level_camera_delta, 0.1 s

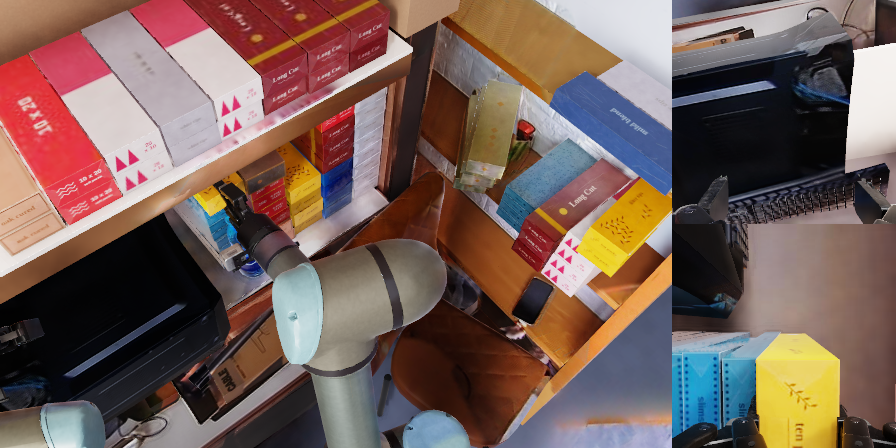R -233 933 693, -63 4 78, -2 -100 3, 46. L -503 812 319, -22 88 42, -90 -2 -43, 88. Camera 1235, 0 84 55, 100 0 0

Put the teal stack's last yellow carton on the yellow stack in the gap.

R501498499502500501460 L500500500500500500501
